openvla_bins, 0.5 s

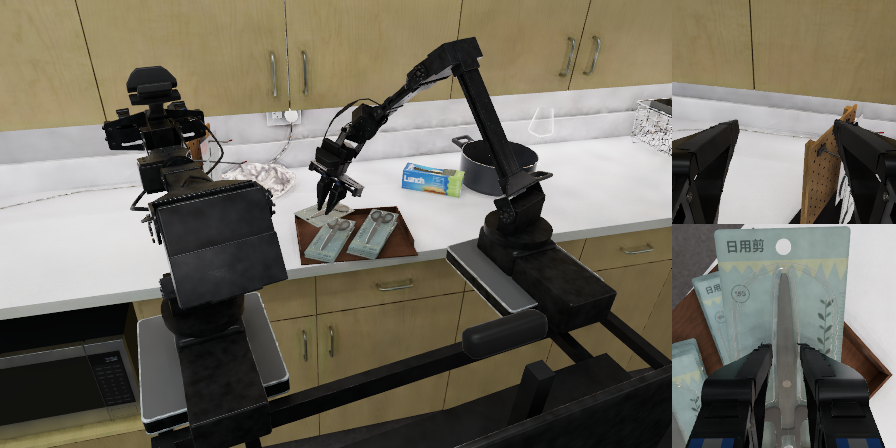R -31 -40 1262, -39 85 36, -79 -50 35, 19. L -327 -194 848, -43 -51 74, 90 -22 37, 65. Camera 747, 0 -85 -53

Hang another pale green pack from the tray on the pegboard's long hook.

116 112 111 106 129 175 49 128 128 128 128 128 128 255
